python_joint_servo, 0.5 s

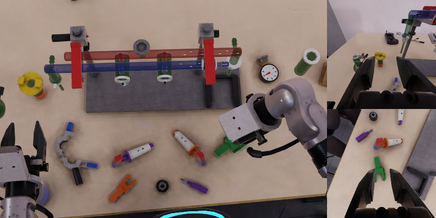R joints -61 -61 42 7 13 6 87, 271 -122 81, -15 46 -87, 93 38 4, 29. L joints 8 39 33 -42 -54 39 7, 287 264 160, 99 1 -16, 1 -100 1, 42. Camera 82 29 927, 28 -2 -96, -6 -100 0
right.servo_j([-1.059, -1.070, 0.732, 0.120, 0.231, 0.112, 1.522])
right.gripper.move(0.029)
left.servo_j([0.143, 0.672, 0.579, -0.736, -0.934, 0.683, 0.128])
left.gripper.move(0.042)

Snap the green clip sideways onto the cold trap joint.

right.servo_j([-1.125, -1.033, 0.902, 0.194, 0.205, -0.034, 1.511])
right.gripper.move(0.030)
